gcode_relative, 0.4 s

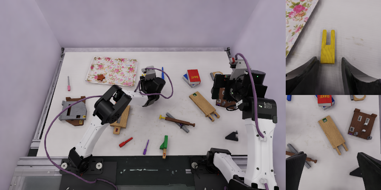R 244 -319 293, 80 0 -60, 0 -100 0, 86. L 486 -4 23, 93 20 -30, 22 -97 3, 41. Camera -189 24 952, 53 -1 -85, 0 -100 0

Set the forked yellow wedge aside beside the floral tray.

T2 G91 G1 X0.1 Y0.6 Z-0.4 A-0.2 B0.1 C0.0 S40.0
